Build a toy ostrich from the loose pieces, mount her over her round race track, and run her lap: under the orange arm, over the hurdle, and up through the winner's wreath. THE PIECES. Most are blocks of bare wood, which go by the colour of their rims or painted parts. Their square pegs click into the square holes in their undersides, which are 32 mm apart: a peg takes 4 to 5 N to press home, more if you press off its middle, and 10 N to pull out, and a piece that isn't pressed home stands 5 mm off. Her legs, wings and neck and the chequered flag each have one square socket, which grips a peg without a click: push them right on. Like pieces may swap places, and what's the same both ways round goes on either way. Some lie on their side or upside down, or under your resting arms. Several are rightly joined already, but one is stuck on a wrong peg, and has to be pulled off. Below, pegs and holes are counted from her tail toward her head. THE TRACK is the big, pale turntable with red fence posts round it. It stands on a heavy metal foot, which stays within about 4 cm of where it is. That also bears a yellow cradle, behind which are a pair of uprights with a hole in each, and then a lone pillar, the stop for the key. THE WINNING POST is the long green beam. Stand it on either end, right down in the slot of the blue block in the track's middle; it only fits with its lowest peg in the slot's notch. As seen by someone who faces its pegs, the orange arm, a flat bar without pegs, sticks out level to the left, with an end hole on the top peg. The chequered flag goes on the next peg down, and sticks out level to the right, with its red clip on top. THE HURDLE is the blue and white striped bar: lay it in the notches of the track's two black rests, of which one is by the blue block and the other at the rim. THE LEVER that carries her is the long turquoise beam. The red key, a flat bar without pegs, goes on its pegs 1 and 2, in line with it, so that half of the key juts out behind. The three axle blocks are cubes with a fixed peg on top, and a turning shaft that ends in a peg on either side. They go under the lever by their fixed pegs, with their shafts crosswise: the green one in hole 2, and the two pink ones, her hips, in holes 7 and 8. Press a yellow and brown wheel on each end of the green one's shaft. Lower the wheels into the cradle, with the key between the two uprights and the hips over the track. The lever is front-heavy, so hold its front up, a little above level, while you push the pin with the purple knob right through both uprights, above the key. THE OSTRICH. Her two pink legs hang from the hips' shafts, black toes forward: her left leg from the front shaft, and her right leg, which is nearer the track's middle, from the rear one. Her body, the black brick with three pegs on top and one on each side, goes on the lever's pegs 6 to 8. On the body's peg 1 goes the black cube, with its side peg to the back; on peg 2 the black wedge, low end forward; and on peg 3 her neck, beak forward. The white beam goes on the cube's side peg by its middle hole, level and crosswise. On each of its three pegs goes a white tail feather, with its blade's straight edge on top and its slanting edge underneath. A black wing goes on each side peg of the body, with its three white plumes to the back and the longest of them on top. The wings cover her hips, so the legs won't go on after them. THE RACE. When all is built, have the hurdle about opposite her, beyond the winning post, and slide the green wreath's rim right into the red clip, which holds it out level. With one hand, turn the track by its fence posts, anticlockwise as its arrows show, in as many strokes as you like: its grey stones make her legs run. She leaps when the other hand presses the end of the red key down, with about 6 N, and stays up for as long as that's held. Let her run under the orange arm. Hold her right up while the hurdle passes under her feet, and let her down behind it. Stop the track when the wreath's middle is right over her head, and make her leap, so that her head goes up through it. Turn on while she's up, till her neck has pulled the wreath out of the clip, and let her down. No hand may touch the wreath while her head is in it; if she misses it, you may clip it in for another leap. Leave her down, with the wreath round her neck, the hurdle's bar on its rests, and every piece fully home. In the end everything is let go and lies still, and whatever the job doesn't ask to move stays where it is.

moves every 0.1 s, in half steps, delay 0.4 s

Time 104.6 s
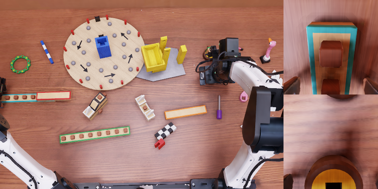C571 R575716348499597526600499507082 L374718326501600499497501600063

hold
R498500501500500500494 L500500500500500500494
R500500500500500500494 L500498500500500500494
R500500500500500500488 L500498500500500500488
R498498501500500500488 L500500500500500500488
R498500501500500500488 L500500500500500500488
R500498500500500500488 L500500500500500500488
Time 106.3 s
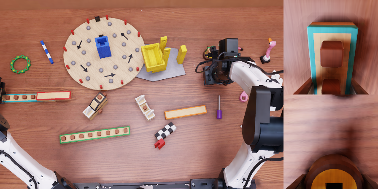C571 R575717348499597526600499507051 L374718326501600499497501600031

R500456511506500500500 L494456507503500503500
R500412523513500500500 L488414513507500508500
R496386546513492500500 L489378500510498509500
R492368576517484500500 L489352487511498513500
R488372592519480499500 L496362461511496513500
R485394585516478498500 L496382450512494515500
R486422576512476498500 L508414431506494511500
R487452552506480498500 L512448442500496506500
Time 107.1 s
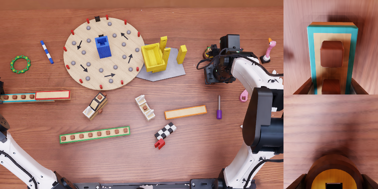C571 R575708350499597523600499510051 L375711322505600495496505600031

R484450555506480498500 L509470450500498504500
R483440562508478499500 L506478453502498506500
R481432574510476498500 L502480450503496507500
R482446554510480498500 L497472465505498509500
R488480547509486501500 L496486482504500505500
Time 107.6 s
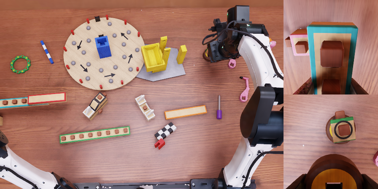C571 R574693362496596526598498521051 L376699312502600498490502599031

R494506536503488503500 L495502493
R499518532499490503500 L496512495503502501500
R498512524499494503500 L500510494
R499506515 L500502496
R502500510503498503500 L503500497
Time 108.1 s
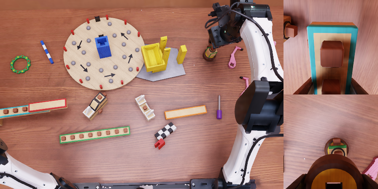C571 R573687373494595530595497530051 L376702306502600498486502599031

R503502507 L503498497
R504510505501500502500 L502496499
R505516502 L502496499
R504522499496500501500 L502496499
R503524497 L502496499
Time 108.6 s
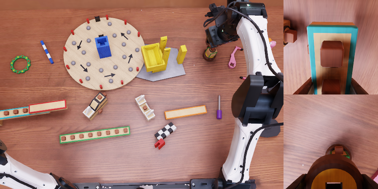C571 R573691375492596527594499533051 L376704305502600498485502599031

R504518499 L502496499
R502512499 L502496499
R503506501
R503506501
R503504501
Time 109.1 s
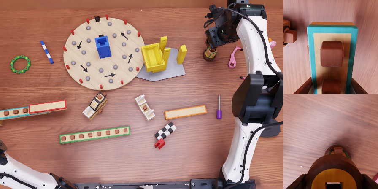C571 R573693375491596526594499533051 L376704305502600498486502599031

R503506501 L500496500
R503504501 L500496500
R503504501 L500496500
R503506501 L500496500
R503504501
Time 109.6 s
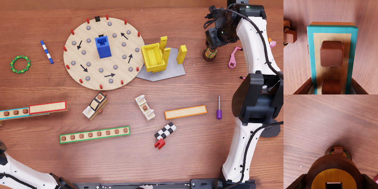C571 R573693375491596526594499533051 L376704304503600498487502599031

R503506501 L500496500
R503506501
R503506501
R503504501 L500496500
R506510500499498503500 L500496500
R510516498498496501500 L500496500
R509520496498494501500 L498494501
R509522496498492501500 L498494501
R509522495498490501500 L499494503
R509520496499490503500 L499494503
R507514497499492503500 L499494503
R504510500 L499494503
R500506500 L499494503
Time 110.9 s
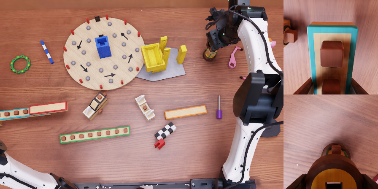C571 R575696374490596525593500537051 L376704304503600498487502599031

R498506501 L498494501
R498506501 L498494501
R500506500 L499494503
R500506500 L499494503
R501506502 L498494501
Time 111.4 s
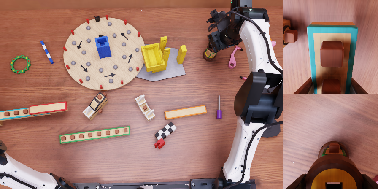C571 R576697374489596524592501540051 L376704304503600498487502599031

R501506502 L496494501
R501504502 L499494503
R501504502 L499494503
R501504502 L498494501
R501504502 L496494501
R501504502 L498494501
R501510502 L499494503
R501516504 L499494503
R501518502 L499494503
R500514500 L498494501
R500508500 L498494501
R500504500 L498496501
R500504500 L499496503
R500504500 L498494501
